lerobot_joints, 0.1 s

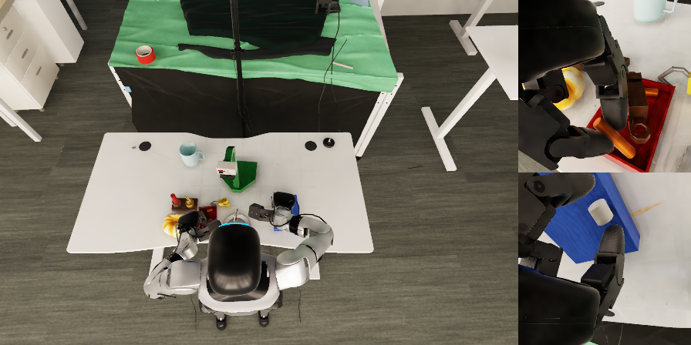R joints -44 -46 76 -4 22 58 -33, 306 -131 50, 0 10 -100, 100 2 0, 37, tips 2 59 132, 0 106 127, -44 44 62. L joints -1 39 -36 -13 25 44 8, 248 151 38, 1 -22 -98, -100 -4 0, 9, tips 18 -74 126, 17 -86 129, -33 -36 59. Camera -162 -46 1157, 50 -2 -86, -5 -100 0
{"right_j1.pos": -44.2, "right_j2.pos": -45.8, "right_j3.pos": 76.2, "right_j4.pos": -4.4, "right_j5.pos": 21.6, "right_j6.pos": 58.3, "right_j7.pos": -33.5, "right_grip.pos": 37, "right_thumb_x.pos": 2.1, "right_thumb_y.pos": 59.5, "right_thumb_z.pos": 131.8, "right_index_x.pos": 0.1, "right_index_y.pos": 105.5, "right_index_z.pos": 127.0, "right_middle_x.pos": -43.5, "right_middle_y.pos": 44.3, "right_middle_z.pos": 62.0, "left_j1.pos": -0.6, "left_j2.pos": 39.2, "left_j3.pos": -35.9, "left_j4.pos": -13.2, "left_j5.pos": 25.3, "left_j6.pos": 43.7, "left_j7.pos": 7.6, "left_grip.pos": 9, "left_thumb_x.pos": 18.1, "left_thumb_y.pos": -74.2, "left_thumb_z.pos": 126.4, "left_index_x.pos": 17.4, "left_index_y.pos": -86.1, "left_index_z.pos": 129.4, "left_middle_x.pos": -32.8, "left_middle_y.pos": -36.3, "left_middle_z.pos": 59.0}

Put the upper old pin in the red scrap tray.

{"right_j1.pos": -44.2, "right_j2.pos": -45.8, "right_j3.pos": 76.2, "right_j4.pos": -4.4, "right_j5.pos": 21.6, "right_j6.pos": 58.4, "right_j7.pos": -33.5, "right_grip.pos": 38, "right_thumb_x.pos": 2.2, "right_thumb_y.pos": 60.2, "right_thumb_z.pos": 131.7, "right_index_x.pos": 0.2, "right_index_y.pos": 105.1, "right_index_z.pos": 127.0, "right_middle_x.pos": -43.5, "right_middle_y.pos": 44.3, "right_middle_z.pos": 62.0, "left_j1.pos": -0.6, "left_j2.pos": 39.2, "left_j3.pos": -35.9, "left_j4.pos": -13.2, "left_j5.pos": 25.3, "left_j6.pos": 43.7, "left_j7.pos": 7.6, "left_grip.pos": 0, "left_thumb_x.pos": 18.1, "left_thumb_y.pos": -74.1, "left_thumb_z.pos": 126.5, "left_index_x.pos": 17.4, "left_index_y.pos": -86.3, "left_index_z.pos": 129.5, "left_middle_x.pos": -32.8, "left_middle_y.pos": -36.4, "left_middle_z.pos": 59.0}
